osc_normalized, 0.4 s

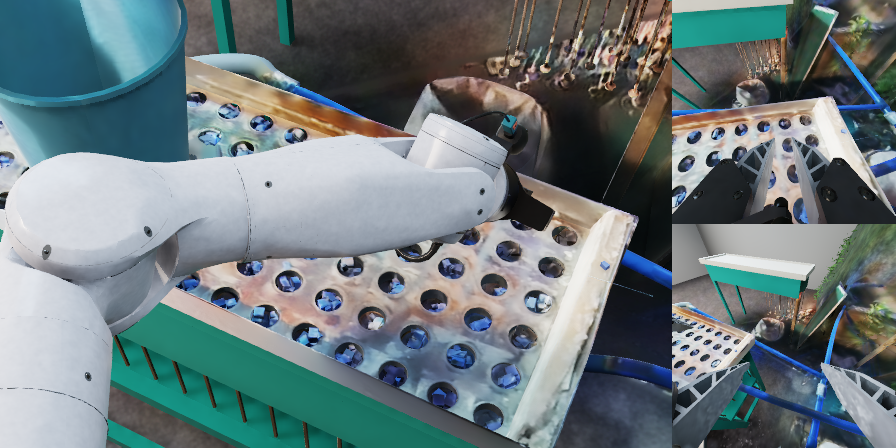R 554 -292 240, 78 22 -59, 29 -96 2, 82. L 638 53 121, 65 -15 -75, -25 -97 -2, 19. Camera 3 2 865, 57 23 -79, 36 -93 -2

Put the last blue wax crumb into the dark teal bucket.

[0.000, 0.000, 0.000, 0.000, 0.000, 0.000, -0.98, 0.012, -0.329, -0.131, -0.027, 0.032, -0.189, 0.49]
